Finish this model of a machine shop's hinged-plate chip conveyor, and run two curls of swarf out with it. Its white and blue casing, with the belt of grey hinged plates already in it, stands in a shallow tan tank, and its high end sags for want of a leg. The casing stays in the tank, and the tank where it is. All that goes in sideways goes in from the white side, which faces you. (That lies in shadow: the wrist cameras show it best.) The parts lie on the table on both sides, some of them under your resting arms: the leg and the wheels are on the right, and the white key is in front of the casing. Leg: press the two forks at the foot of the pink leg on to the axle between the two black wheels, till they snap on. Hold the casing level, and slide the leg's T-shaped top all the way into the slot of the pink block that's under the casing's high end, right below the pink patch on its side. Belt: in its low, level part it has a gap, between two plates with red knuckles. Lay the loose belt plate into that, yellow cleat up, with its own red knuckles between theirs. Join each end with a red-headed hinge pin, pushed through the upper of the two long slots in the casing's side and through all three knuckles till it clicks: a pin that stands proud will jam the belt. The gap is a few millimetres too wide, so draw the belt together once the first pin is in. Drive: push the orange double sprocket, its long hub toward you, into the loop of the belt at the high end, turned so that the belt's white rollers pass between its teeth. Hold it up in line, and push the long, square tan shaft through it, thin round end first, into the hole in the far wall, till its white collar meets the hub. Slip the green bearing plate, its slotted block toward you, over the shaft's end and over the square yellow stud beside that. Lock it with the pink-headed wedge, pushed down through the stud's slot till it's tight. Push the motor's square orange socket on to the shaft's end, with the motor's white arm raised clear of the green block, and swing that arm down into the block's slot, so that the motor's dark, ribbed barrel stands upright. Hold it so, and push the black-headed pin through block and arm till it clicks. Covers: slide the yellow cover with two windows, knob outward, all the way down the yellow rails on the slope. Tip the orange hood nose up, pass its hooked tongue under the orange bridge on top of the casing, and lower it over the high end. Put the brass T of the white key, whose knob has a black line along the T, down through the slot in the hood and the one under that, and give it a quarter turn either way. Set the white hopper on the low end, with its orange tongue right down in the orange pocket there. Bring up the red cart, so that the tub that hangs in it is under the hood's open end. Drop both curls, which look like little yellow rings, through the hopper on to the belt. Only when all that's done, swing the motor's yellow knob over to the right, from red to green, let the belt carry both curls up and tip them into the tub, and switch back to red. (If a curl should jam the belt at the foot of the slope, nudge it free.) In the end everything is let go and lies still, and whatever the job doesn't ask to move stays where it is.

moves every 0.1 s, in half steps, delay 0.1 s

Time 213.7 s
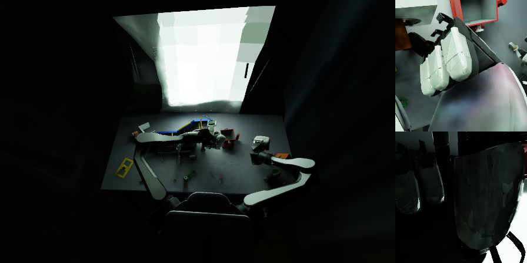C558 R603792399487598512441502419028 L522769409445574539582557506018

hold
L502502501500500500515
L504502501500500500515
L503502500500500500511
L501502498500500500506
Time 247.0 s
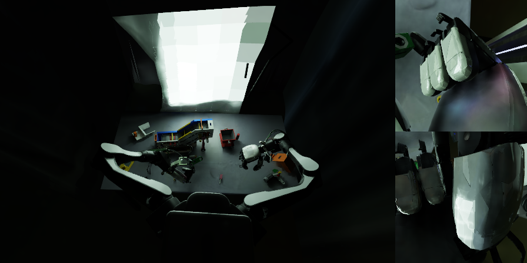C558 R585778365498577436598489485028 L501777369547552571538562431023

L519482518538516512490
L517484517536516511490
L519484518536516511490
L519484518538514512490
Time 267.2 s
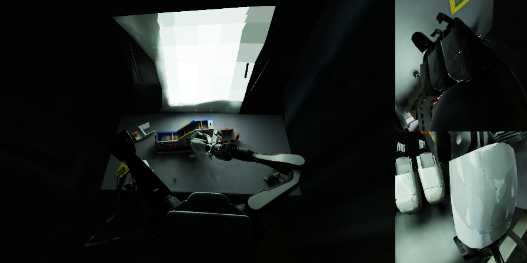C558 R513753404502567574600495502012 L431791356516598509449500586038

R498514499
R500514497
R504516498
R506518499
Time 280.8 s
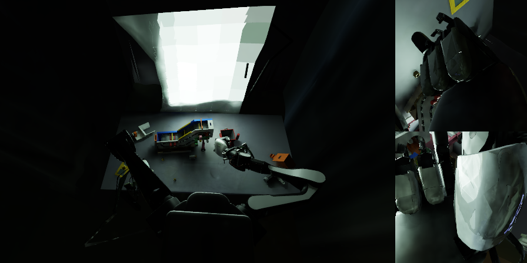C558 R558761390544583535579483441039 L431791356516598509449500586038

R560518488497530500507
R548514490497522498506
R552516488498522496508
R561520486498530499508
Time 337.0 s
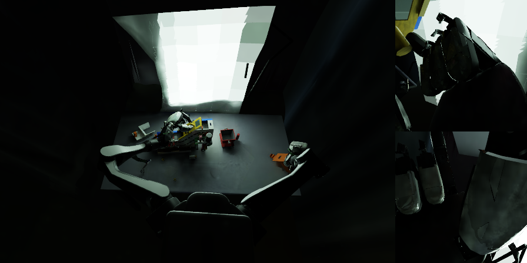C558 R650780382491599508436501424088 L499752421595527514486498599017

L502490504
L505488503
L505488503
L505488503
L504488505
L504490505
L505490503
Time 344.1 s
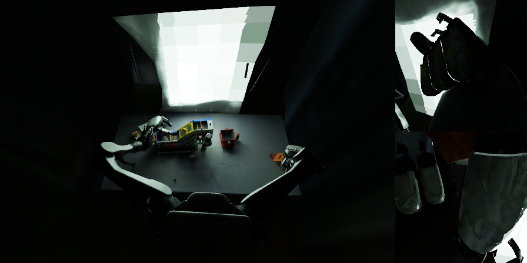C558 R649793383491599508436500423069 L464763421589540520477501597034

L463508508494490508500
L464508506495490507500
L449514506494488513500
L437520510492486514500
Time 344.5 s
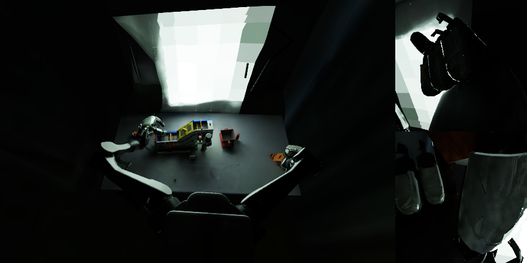C558 R649793383491599508436500423069 L454767422583550525469503595034

L460508509495490507500
L458510507494492508500
L449514506494490513500
L435518509492486514500
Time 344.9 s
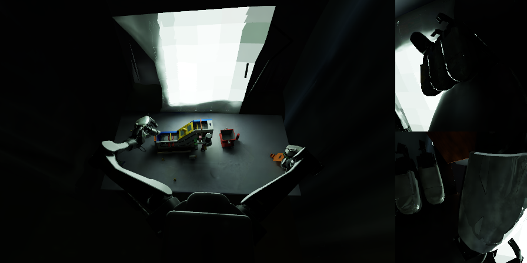C558 R649793383491599508436500423069 L442770424575559529462503592034

L461510507495490507500
L461512507497490508500
L449516506495490511500
L439522506492488511500
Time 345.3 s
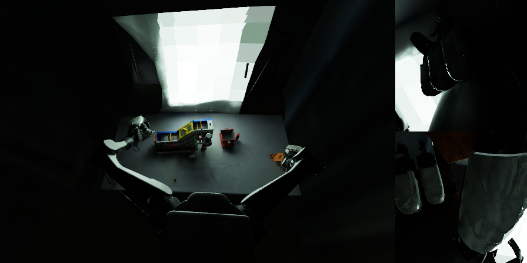C558 R649793383491599508436500423069 L431773425567567532454503589034

L461512507497490508500
L459512506497490508500
L451520504493490510500
L443522504494488513500
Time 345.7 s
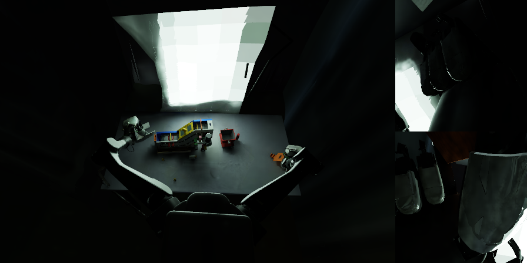C558 R649793383491599508436500423069 L420776426558575533448502585034

L461512507497492508500
L471512504497494505500
L472512502497494505500
L474512502498494503500
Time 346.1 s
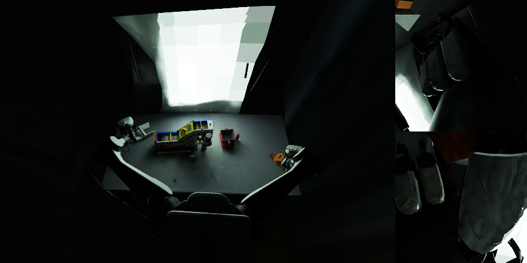C558 R649793383491599508436500423069 L411779426550579534443501582034

L481510503498494503500
L486508502
L493506503500496500500
L493506500
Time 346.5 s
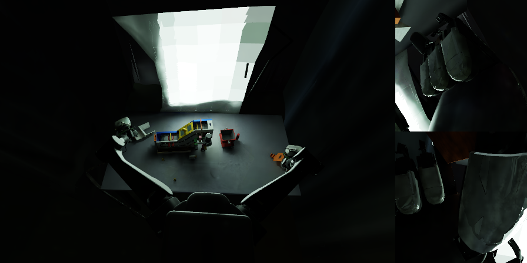C558 R649793383491599508436500423069 L406780426546582534440500580034

L498506503500498500500
L496504502
L498504503
L496504502500498500500
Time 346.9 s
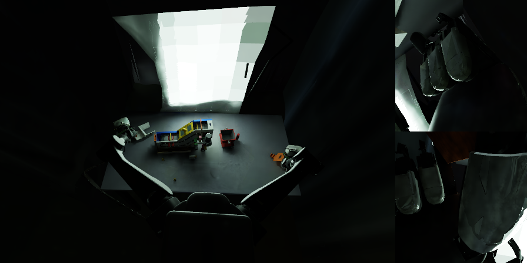C558 R649793383491599508436500423069 L404781427545583535439500579034

L499504502
L506502502
L509502501
L509502501
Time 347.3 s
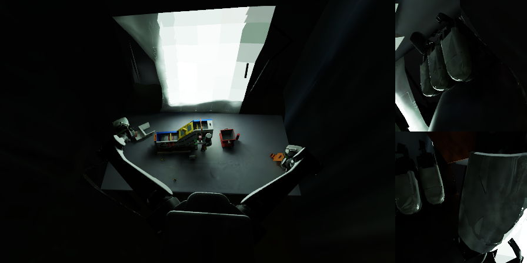C558 R649793383491599508436500423069 L402781427543584534439499579034

L509502501
L509502501
L507502500
L504500501
hold
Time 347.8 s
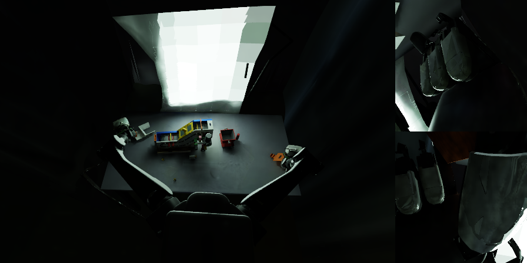C558 R649793383491599508436500423069 L403781427544583535438500579034

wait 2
R500470500
R500438500
R480418515504496501490
R458412529509492501490
R435436537511490508490
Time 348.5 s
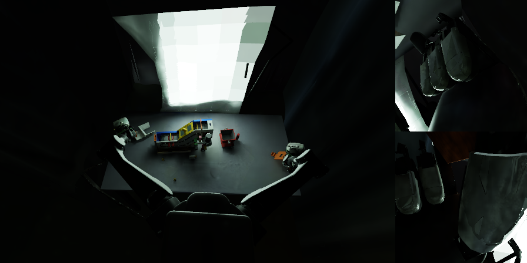C558 R647781384494600506439501421069 L403781427544583535438500579034

R423460541512488514490
R421476540512488514490
R419482539510488514490
R418482538508486513490
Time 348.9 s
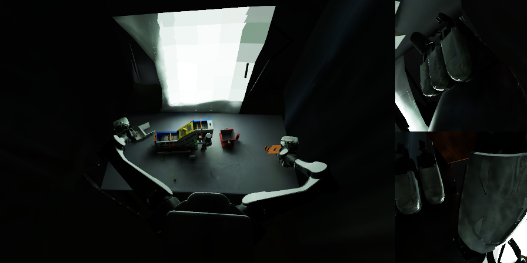C558 R634776390488599509446501416069 L403781427544583535438500579034

R418480540511486512490
R419480539511486512490
R420480537509486511490
R419480539506486512490
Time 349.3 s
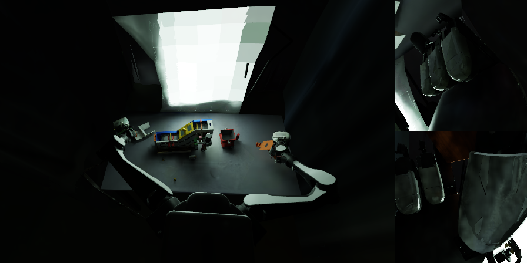C558 R621772396483598512454503411069 L403781427544583535438500579034

R416478539506486512490
R415474541508486513490
R416474539508484510490
R419472539506484509490
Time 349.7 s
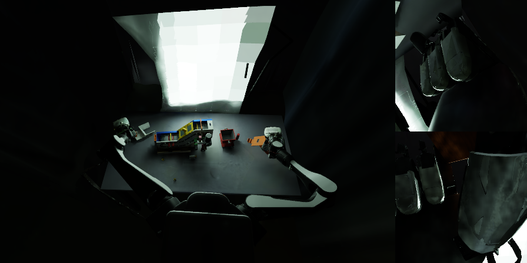C558 R608768402477596512462503408069 L403781427544583535438500579034

R420470537505484511490
R420466537506484512490
R422464538506484509490
R423464537506484509490
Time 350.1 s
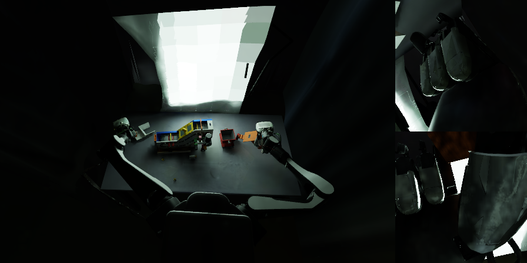C558 R595763407471595511472502404069 L403781427544583535438500579034

R420462537506484509490
R424460535504484508490
R424460535503484509490
R426458536503484509490
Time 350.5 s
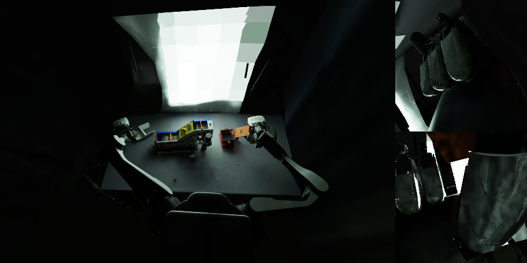C558 R582757413466594509481503402069 L403781427544583535438500579034

R426458536504484508490
R424460535504484508490
R424462532503482507490
R421466533501482506490
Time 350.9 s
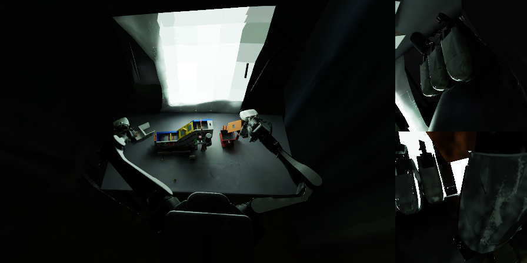C558 R570750418461592506491503400069 L403781427544583535438500579034

R421470533501484506490
R423474529502484504490
R444482522500488503490
R454496517500490500490
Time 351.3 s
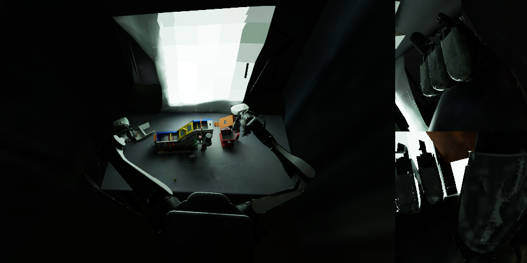C558 R558746423458591502501502400069 L403781427544583535438500579034

R460506516500492500490
R462510513498492499490
R466510510498492499490
R470506508498494499490
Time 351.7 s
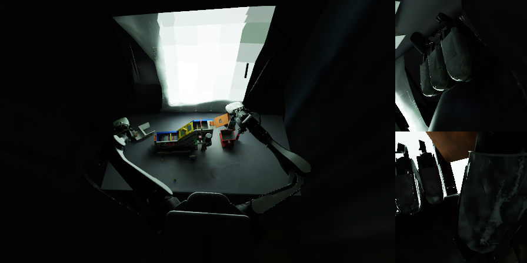C558 R552747425459591499505502400069 L403781427544583535438500579034

R475506507
R479506505500496500490
R481506506500494500490
R481504506
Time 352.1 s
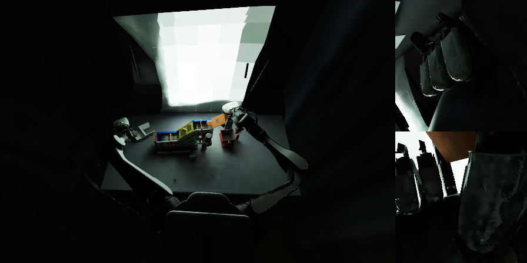C558 R549748426459591498507501400069 L403781427544583535438500579034

R481504506498496499490
R486502502
R492500501
R496500502
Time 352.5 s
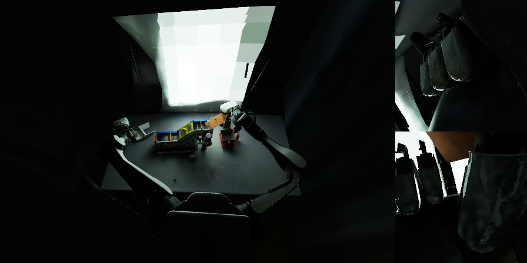C558 R547749427459591497509500400069 L403781427544583535438500579034

hold
hold
hold
hold
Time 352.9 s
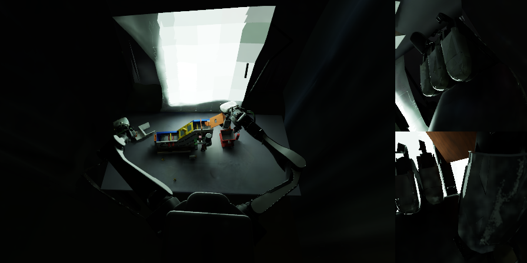C558 R547749427459591497509500400069 L403781427544583535438500579034

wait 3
R496504499
R490508500
R488512499
R486512500
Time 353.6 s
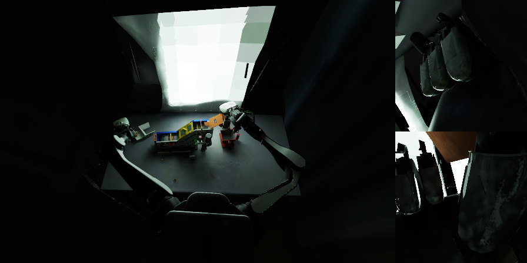C558 R546750427459591497509500400069 L403781427544583535438500579035

R493508500
R498504499
hold
hold
